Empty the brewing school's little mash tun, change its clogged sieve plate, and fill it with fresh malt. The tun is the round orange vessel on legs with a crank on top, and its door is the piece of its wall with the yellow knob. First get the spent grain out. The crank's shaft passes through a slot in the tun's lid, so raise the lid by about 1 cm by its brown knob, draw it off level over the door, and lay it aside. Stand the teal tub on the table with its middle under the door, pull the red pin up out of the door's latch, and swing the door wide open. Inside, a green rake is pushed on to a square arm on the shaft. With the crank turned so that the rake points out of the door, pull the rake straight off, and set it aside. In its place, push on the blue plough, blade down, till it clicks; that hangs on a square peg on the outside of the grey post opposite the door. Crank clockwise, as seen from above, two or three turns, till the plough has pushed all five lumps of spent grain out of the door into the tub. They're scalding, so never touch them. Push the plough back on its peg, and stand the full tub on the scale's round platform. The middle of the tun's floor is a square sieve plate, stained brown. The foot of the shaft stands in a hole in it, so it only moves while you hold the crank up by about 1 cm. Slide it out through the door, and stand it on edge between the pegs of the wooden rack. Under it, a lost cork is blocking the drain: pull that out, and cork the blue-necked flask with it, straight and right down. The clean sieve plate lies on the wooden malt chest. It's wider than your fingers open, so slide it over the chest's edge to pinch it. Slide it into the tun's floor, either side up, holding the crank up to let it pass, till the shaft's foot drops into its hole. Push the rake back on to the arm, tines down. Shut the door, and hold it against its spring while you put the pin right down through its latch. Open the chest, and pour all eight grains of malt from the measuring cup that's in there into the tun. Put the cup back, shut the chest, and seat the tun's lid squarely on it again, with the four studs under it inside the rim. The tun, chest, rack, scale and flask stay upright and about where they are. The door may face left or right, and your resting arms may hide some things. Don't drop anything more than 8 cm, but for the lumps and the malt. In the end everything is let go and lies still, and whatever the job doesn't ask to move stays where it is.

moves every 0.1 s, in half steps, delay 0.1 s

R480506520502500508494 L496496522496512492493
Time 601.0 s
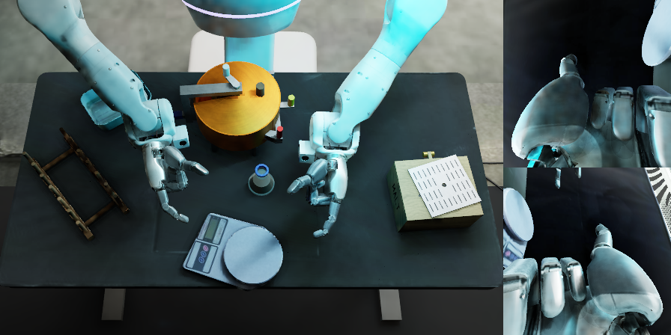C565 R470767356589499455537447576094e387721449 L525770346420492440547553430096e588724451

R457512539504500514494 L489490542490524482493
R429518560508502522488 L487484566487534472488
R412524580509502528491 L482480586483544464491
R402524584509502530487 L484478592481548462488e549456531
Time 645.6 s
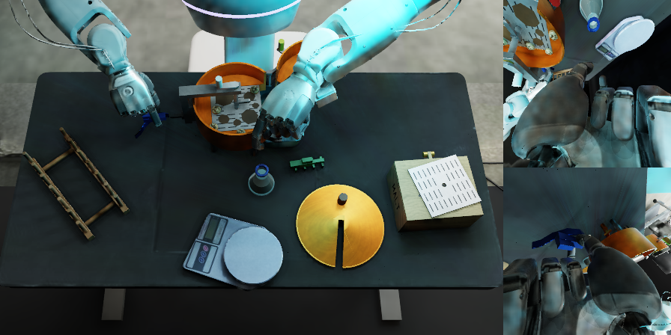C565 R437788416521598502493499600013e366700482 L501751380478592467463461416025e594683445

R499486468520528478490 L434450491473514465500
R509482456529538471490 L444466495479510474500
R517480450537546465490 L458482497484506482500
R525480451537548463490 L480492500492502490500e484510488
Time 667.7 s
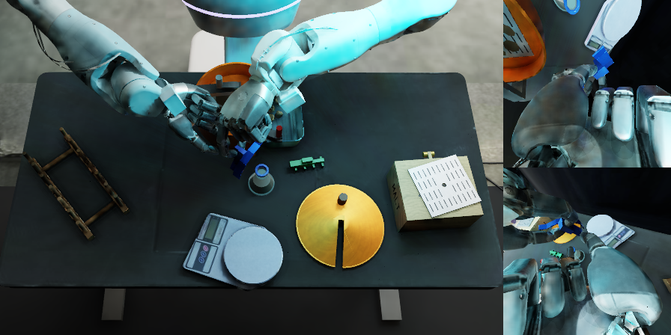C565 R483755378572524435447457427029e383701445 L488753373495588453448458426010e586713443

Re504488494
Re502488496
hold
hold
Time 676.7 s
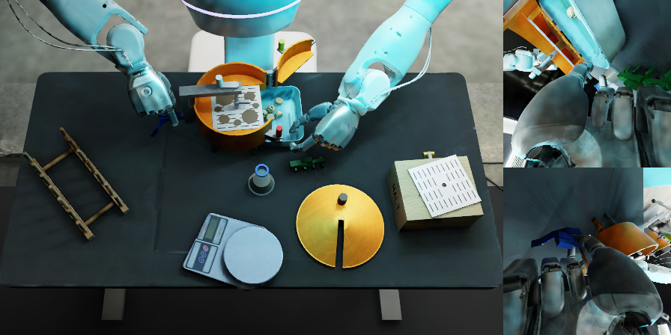C565 R448789417519598505494496600013e369696467 L523794402422563507501513401025e606720476

L498534502
L498520502500500500473
L498504502500500500473
hold
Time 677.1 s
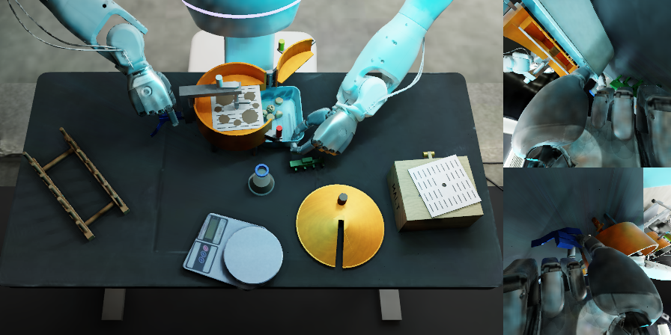C565 R448789417519598505494496600013e369696467 L523798402422562507501513401000e604723475

hold
hold
hold
hold
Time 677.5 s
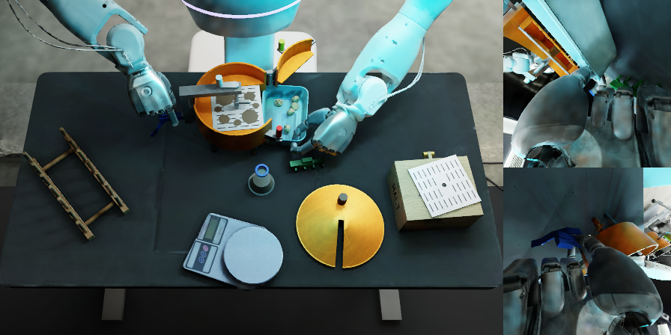C565 R448789417519598505494496600013e369696467 L523798402422562507501513401000e604723475

hold
hold
R500500500500500500518 L532500503
R500500500500500500518 L562498507498500498500
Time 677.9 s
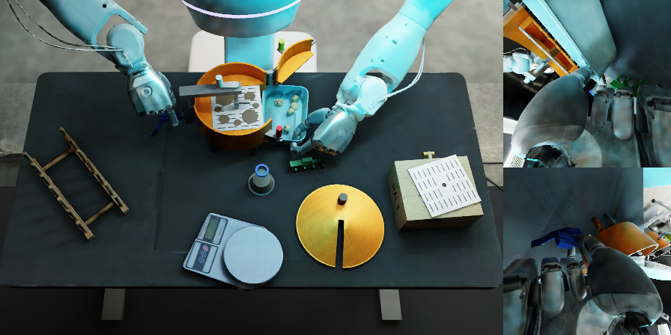C565 R448789417519598505494496600013e369696469 L525798403422562508501514401000e605721476

R488474500500500500512 L578498508
R476448497 L582496508498498498500
R488422488508484486500 L562486503
R506404480517466474500 L540476501
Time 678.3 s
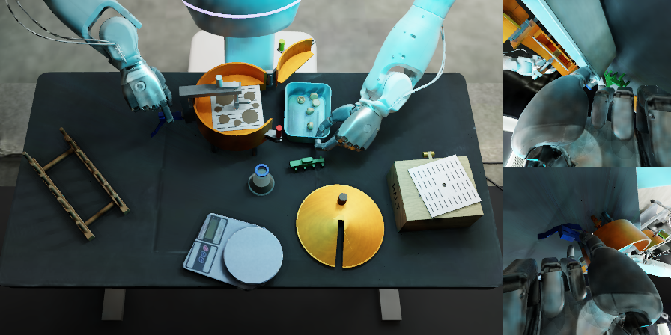C565 R446778416524597510487493599025e367695475 L541796404423564506502512401000e609716479

R524398483517460468505 L528450479
R538396489517458466505 L525430457498498500500
R564414499515458466500 L519418440498494500500
R588432510513460466500 L515412432500492500500
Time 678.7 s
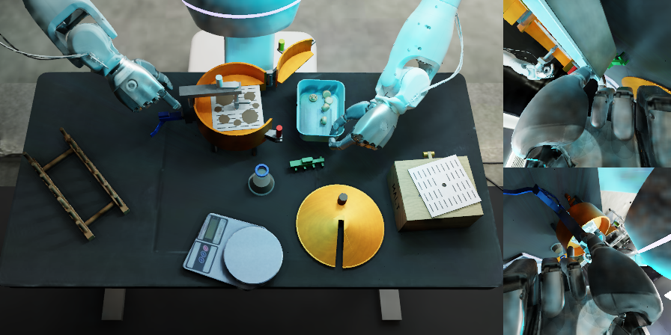C565 R455757414541586532455488588029e368691472 L546783396423564504504512401000e611710480

R594452516513464470500 L512412426500492500500
R592468518511468472500 L506414424500490500500
R570484518508476480500 L498418420498486500500
R548494515506484488500 L490422416498484500500
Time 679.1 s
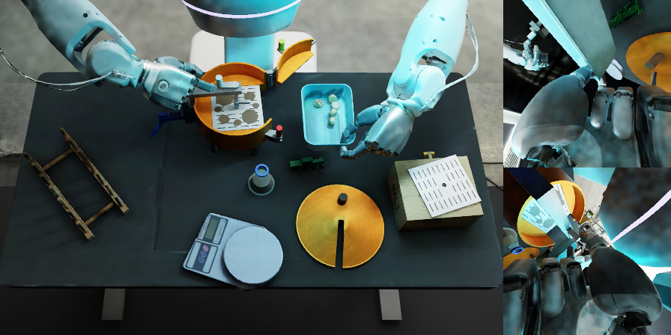C565 R474750417547573549434493575029e374688457 L547764380423564498513512402000e610708476

R524496509502492494500e508514484 L476444407500476502500
R506500502e498514502 L468464399500470502500
L456494401500466500500
L450518403498462500500
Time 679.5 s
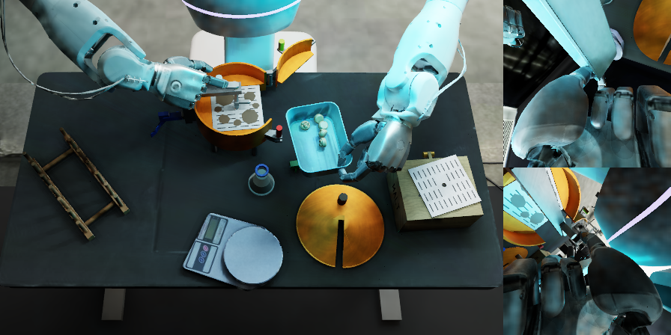C565 R477749418548571551431494572029e376689453 L542757358426564480535512407000e604713466

L446538409498462500500
L444548413500462500500
L444556419500464502500e418534428
L444560423500464502500e406530428
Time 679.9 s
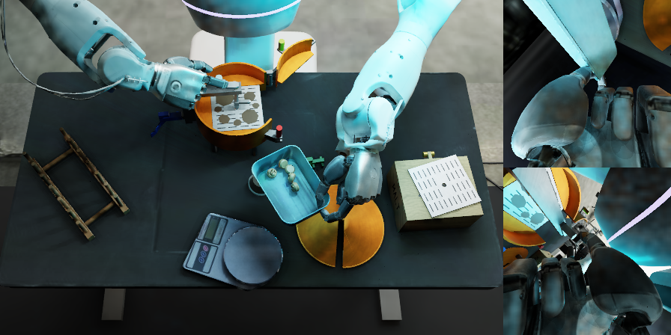C565 R477749418548571551431494572029e376689453 L531768339435564459561511422000e588723451

L446564427500464500500
L443570431500466502500
L451558447500474502500
L461546463502480504500
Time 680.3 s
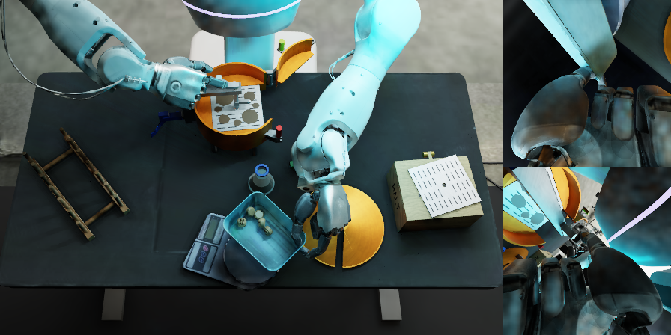C565 R477749418548571551431494572029e376689453 L522782324447564444579512440000e567729440

L478534482500488504500
Re496510506 L488524496
Re496512506 L500524500
L498524500
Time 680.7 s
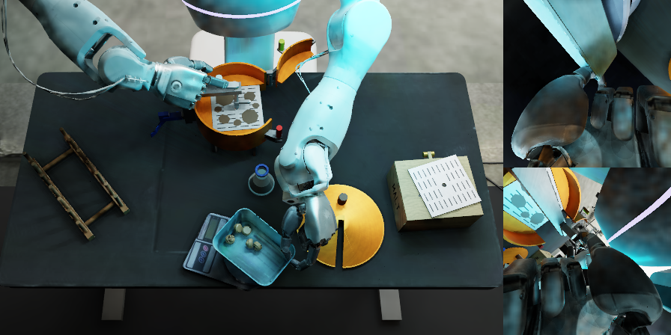C565 R477750418547571552431494572029e376690453 L520789322449563441582513444000e555731438

L500514500
Le500494496
hold
hold
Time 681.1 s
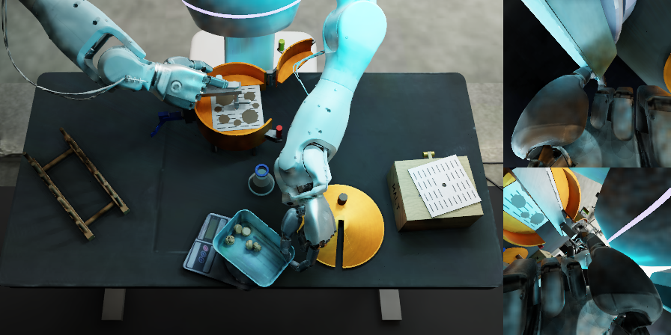C565 R477749418548571551431494572029e376690454 L520790322449563441582513444000e553731437

hold
hold
R504514504
R508530510
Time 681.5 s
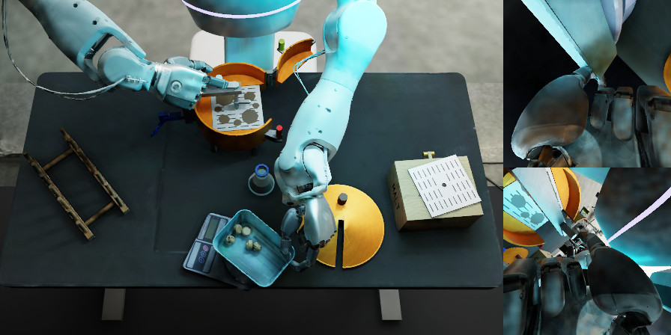C565 R477751419547571551431494572029e376691453 L520790322449563441582513444000e553731437

R510532512
R510530510
R506516506500502500477
R502504502500502500477
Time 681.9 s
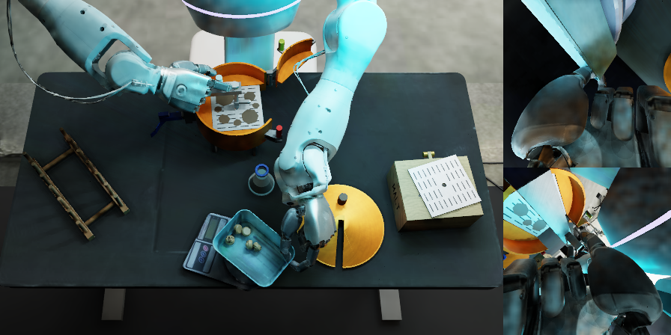C565 R479756421547572551431494572015e377693452 L520790322449563441582513444000e553731437

R502500500500500498495
hold
hold
hold
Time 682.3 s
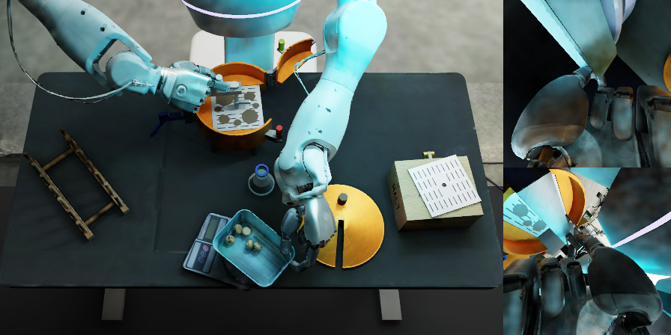C565 R479756421548571551431494573012e377693452 L520790322449563441582513444000e553731437

R504500516 L500500500502502500526
R507500532 L500500500502502498526
R515500532 L500466500500500500515
R521500528 L498432498
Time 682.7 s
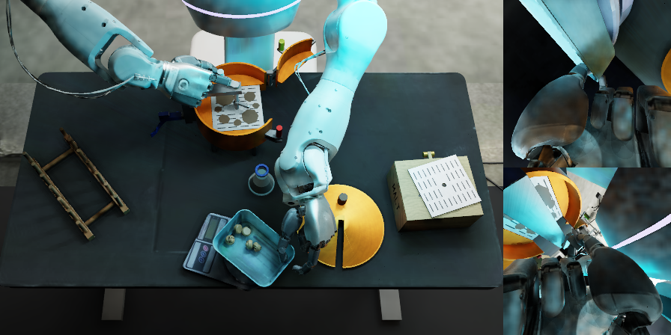C565 R480756426548571552431494572012e376693453 L519788322449563442581514443023e557730438

R528500521 L511450526504504506500
R532498517 L517474556508510512500
R520486506 L528490587518510518500
R506474500 L528494611523510525500e615470550
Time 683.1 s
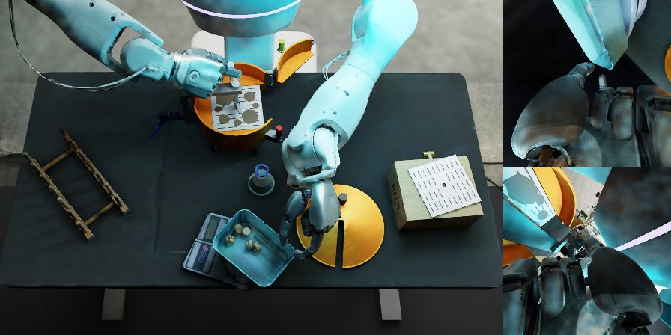C565 R485755430548571551431494572012e377693452 L521780334439561450576526440023e574727443

R500484500 L527502619528508523500e605460550
R500496500 L525502619530506519500
L519506622532504517500
L519508622532502517500
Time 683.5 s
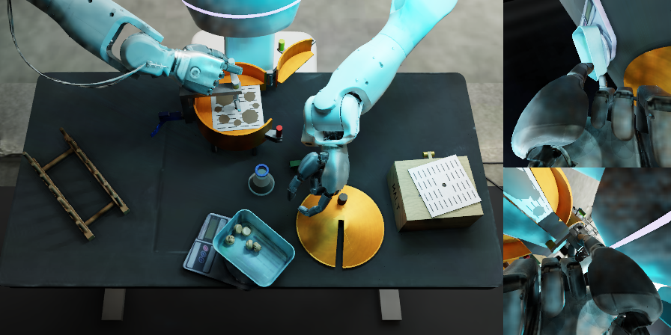C565 R485753430548571551431494572012e377693453 L525781361427559466567551446023e594720455

L515508622534500517496e557450547
L513508622536498517500e551442541
L509502618534498515500
L501506622536498515500
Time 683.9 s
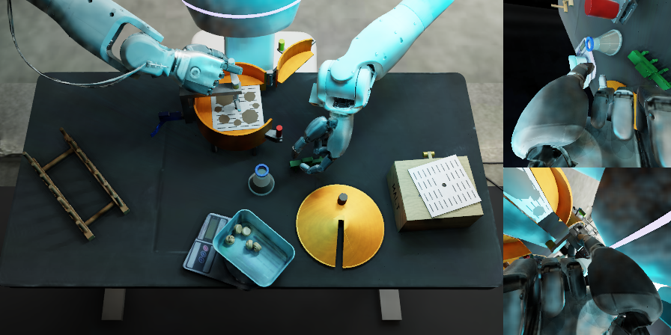C565 R485753430548571551431494572012e377693453 L526783388419556481559572463022e605712465

L483510620538496515500
L470512615540494513500e512470508
L450512599540494511500
L434512583538496507500
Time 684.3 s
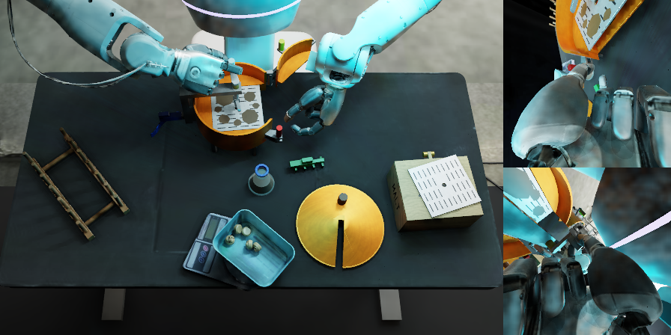C565 R486753430548571551431494572012e377693453 L519786414414551494551585490022e607707468

L443508557528500503500
L457504533518502500500
L478502518510500500500
L496498504
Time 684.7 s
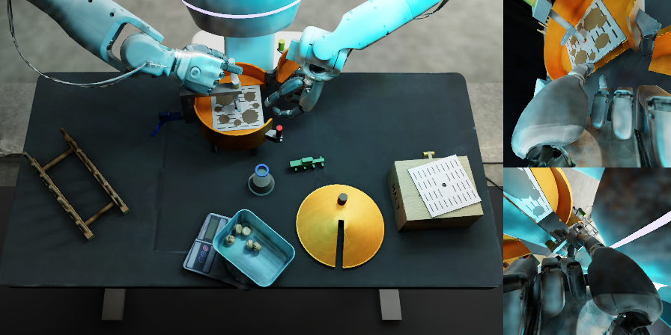C565 R486753430548571551431494572012e377693453 L510788423414551501551586504022e604706460

hold
hold
hold
L484500498
L468500497
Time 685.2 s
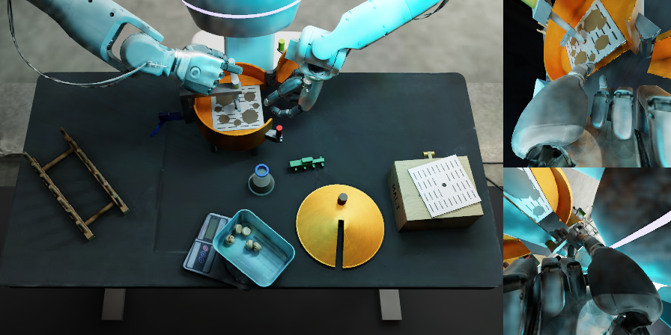C565 R486753430548571551431494572012e377693453 L509787423414550501550586504022e603706458

L464500497500502502500
L466500497e475490461
L484502498500500500479e483478468
L498500496498500498479
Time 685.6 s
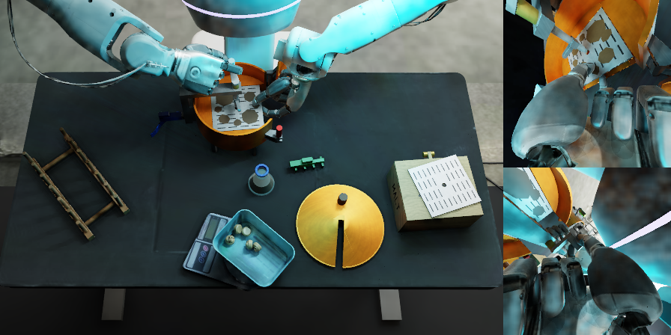C565 R486753430548571551431494572012e377693453 L502787422413550502550587504006e599706453

hold
hold
hold
hold
L514500502500500512497
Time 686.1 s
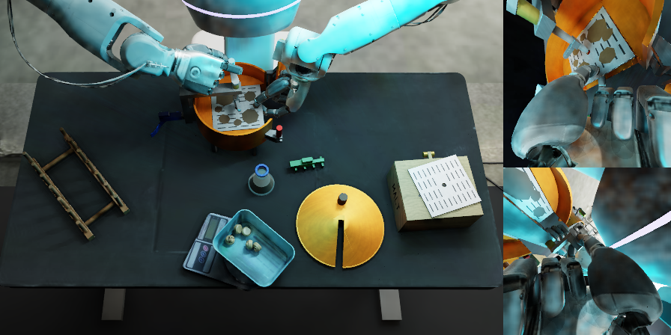C565 R486753430548571551431494572012e377693453 L502787422413550502550587504006e600705454

L526500503498500522497
L534502501497500526497
L538502501497500530498e527484541
L548502503497498532498e527482543
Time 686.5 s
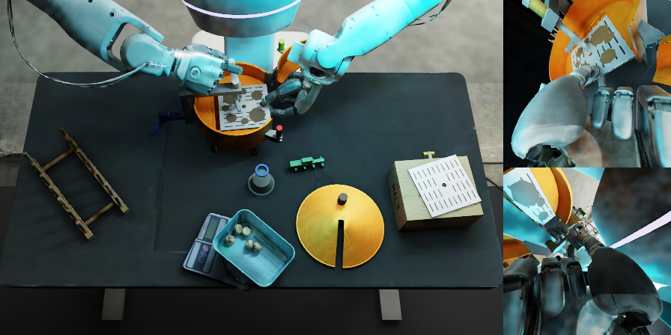C565 R486753430548571551431494572012e377693453 L508788423405531502531595502004e605704462

L554500503497498534499
L570502504497498530499
L584500506497500524500
L592498506500500514500
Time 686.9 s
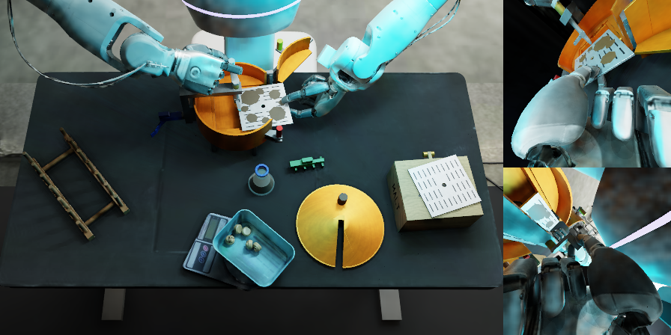C565 R486753430548571551431494573012e377693453 L523787424400509501509600500003e610701472

L592496506500498506500
L576496506
L562496503
L532498501
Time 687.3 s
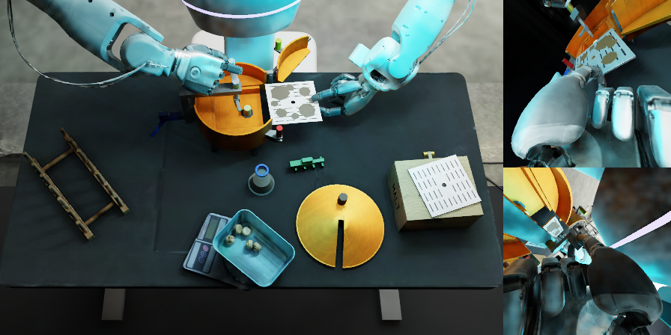C565 R486753430548571551431494573012e377693453 L539787426400506500506600500002e613698480

L508498500
hold
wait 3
R500506500 L510488500498502502500
R500512500 L522476502
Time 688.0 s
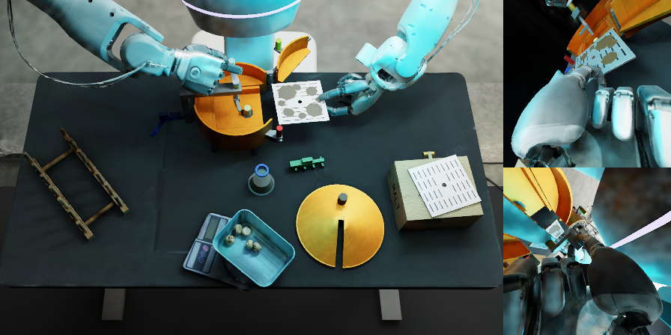C565 R486754430548571551431494573012e377693452 L541786426400505501505600499002e614697484

R500514500 L508452486506476506500
R500516500 L489430470512452510500
R500510500500500500523 L455430447522442508500
R500502500500500500523 L428436424530436507500
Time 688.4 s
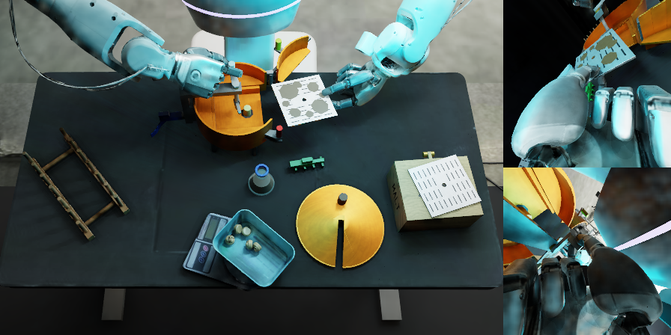C565 R485756430548571551431494573020e377693452 L538773419404502470498599511002e615694487

R492470490500500500510 L414444418532442509500
R482438482 L408452416534446509500
R481450466480508500500 L400456416534454511500
R483472450460516497500 L394458418534460515500
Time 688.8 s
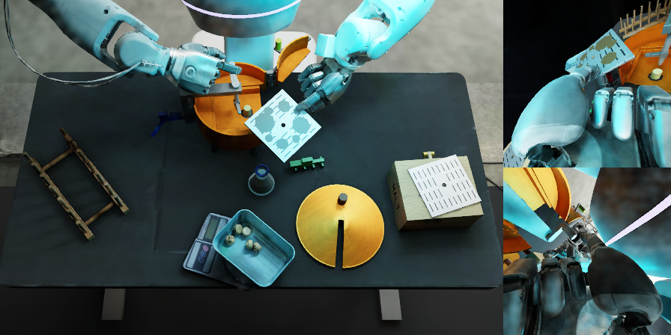C565 R483748425549574545433499574030e375691456 L519762400425508434482593532002e610697473

R481478438448520497500 L394458426530468521500
R478476429442522497500 L391454436525476525500
R478476427442522495500 L419458462516488522500
R478478427442522495500 L444464483508496518500
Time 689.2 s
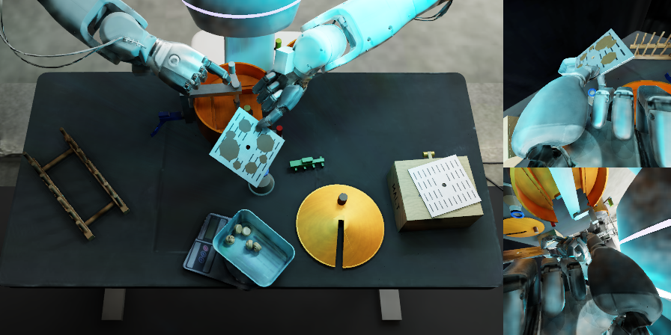C565 R478742410556583502446534577030e371692464 L498753388437510423461581543002e601702454

R478480427440524495500 L474482491504498508500
R480482428440524495500 L494496498
R481484432446520495500
R485488436450518495500
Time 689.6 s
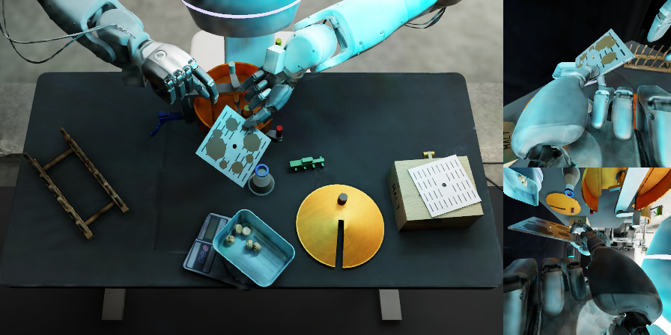C565 R474737393555571456460569561030e370693466 L494750387437509423457579544002e599703451

R491494452462514497500
R497498468476508497500
R498498484488504498500
hold
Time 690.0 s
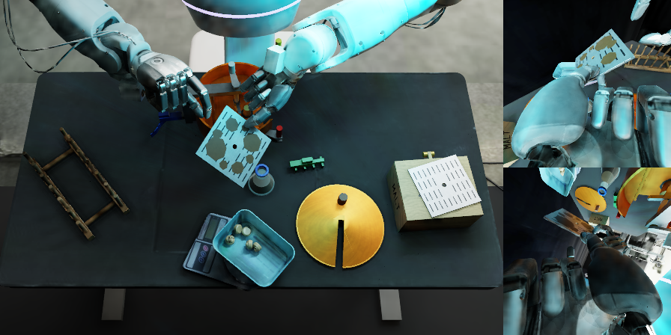C565 R472736385553559439466581548030e371695462 L495750387437509423457579544002e599703451

hold
hold
R512514486
R527528473
R531530473
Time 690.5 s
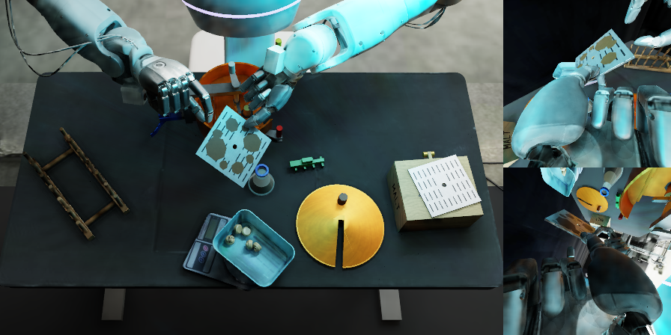C565 R475739382553559438466581548030e374695458 L495750387437509423457579544002e599703451

R529526473500500502500
R516514484500500502469
R504504498502500500469
hold
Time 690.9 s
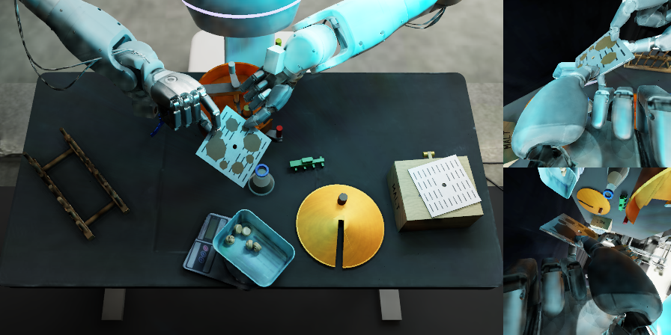C565 R478742379552559439466581548002e377696452 L495750387437509423457579544002e599703451

Re498510506
Re498510506
hold
hold
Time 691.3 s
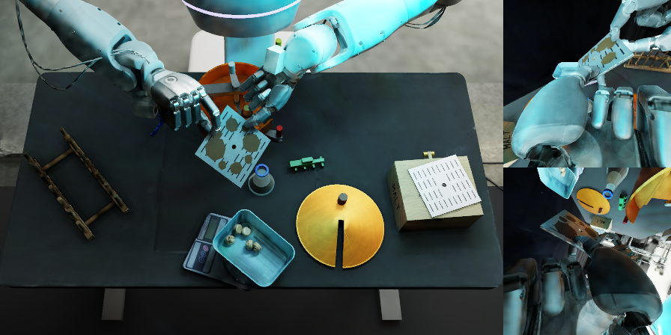C565 R478742379552559439466580549002e377697452 L495750387437509423457579544002e599703451

hold
hold
hold
hold
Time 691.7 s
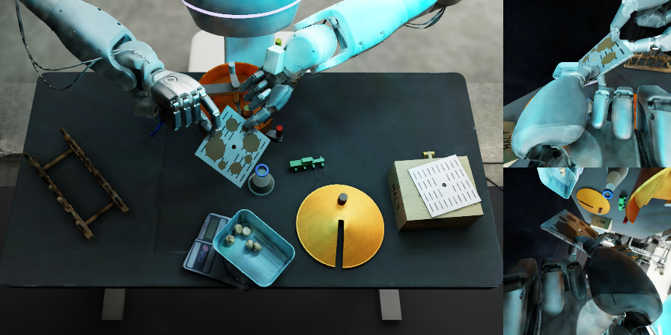C565 R478742379552559439466580549002e377697452 L495750387437509423457579544002e599703451

hold
L500502500500498500528
R502500500 L502504498500498500528
L512500512500500500516
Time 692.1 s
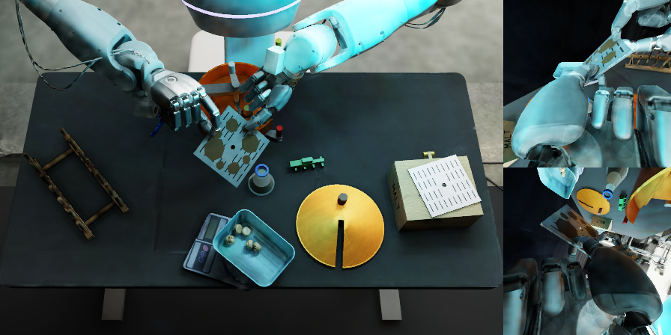C565 R478742379552560439466580549001e377697453 L495751387438509422457579544023e599702452

L521498526
R474502493502502506500 L527498535
R448504489504504512500 L531496539
R416508482508510520500 L519504532482512494500
